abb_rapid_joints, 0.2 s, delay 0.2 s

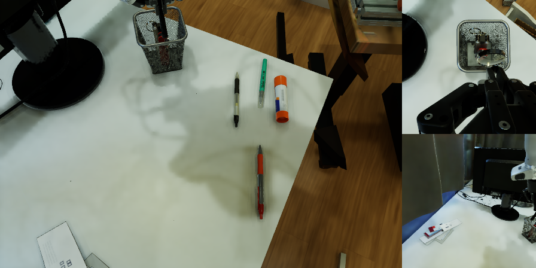R joints 38 36 10 -91 -29 112 -45, 402 -497 203, -41 -12 -91, -29 96 0, 9. Camera 811 -398 544, -46 -4 -89, -8 100 0
MoveAbsJ [38.2,35.8,10.4,-91.0,-29.2,111.5,-45.1], vmax, fine, tool0;
g_MoveTo 9.4;

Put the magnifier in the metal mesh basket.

MoveAbsJ [38.8,37.9,10.7,-88.5,-30.3,110.2,-44.0], vmax, fine, tool0;
g_MoveTo 0.1;
